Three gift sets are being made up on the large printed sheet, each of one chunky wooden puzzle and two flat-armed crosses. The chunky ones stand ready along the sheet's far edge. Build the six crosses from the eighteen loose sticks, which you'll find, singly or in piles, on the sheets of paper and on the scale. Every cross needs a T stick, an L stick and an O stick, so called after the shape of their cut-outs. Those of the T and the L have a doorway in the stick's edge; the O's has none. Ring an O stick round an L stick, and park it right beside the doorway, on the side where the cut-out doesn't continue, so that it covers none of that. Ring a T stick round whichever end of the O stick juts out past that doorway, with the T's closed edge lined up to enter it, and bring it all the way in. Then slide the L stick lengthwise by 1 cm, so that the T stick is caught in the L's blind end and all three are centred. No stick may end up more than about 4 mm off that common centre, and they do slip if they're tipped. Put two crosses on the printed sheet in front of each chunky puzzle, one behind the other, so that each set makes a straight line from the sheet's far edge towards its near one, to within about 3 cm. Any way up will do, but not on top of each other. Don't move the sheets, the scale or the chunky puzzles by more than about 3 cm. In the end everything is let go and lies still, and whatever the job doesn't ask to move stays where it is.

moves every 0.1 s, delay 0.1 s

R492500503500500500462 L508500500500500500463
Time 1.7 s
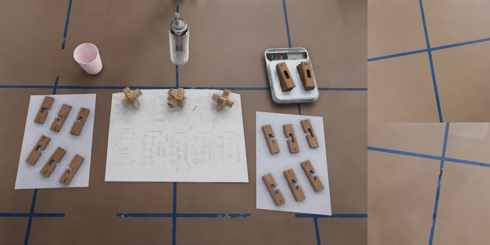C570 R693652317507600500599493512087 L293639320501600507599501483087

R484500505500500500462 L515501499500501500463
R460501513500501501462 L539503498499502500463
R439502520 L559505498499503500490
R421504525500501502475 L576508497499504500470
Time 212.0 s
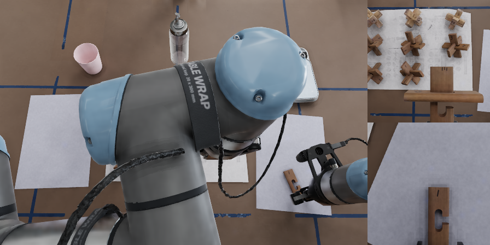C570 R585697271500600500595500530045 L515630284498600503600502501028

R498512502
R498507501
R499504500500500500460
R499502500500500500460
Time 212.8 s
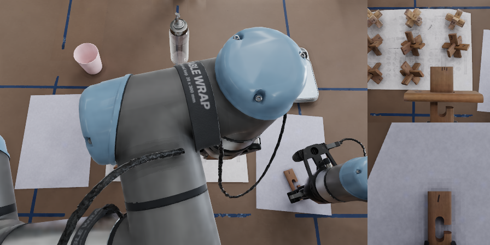C570 R584701272500600500595500530028 L515630284498600503600502501028

R499500500500500500472
R500500500500500500472
R500500500
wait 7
R500494499
R500489499
R493463503502495506490
R486439506505491512490
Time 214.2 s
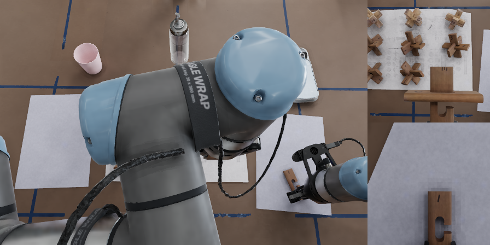C570 R584700272499600500595500530028 L515630284498600503600502501028

R471409513511482523490
R458387518516474534490
R447378523523468541490
R440375525529464546490
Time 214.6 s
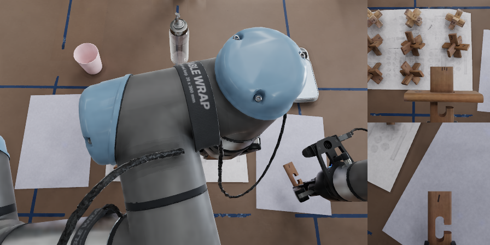C570 R578682274482598506589513543028 L515630284498600503600502501028

R435382527537463548490
R432388528542463550490
R433404528547467549490
R435419528550471547490
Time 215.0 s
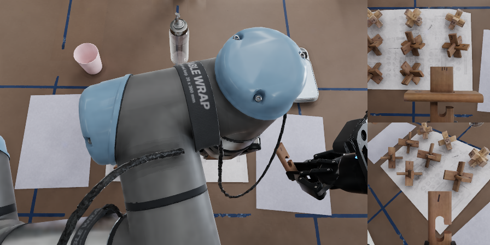C570 R563657280447583518566528569028 L515630284498600503600502501028

R437437527551476545490
R438451526551481542490
R440469523541487534490
R442482521532491526490
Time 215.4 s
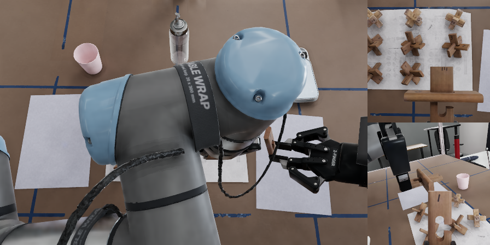C570 R545638288413540528535511593028 L515630284498600503600502501028

R453491517521495517490
R462497513512498510490
R475499508507499505490
R485500505503500502490
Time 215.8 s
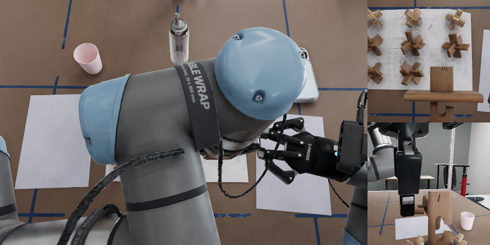C570 R533635292406518529529497596028 L515630284498600503600502501028

R492500503
R496500501
hold
hold
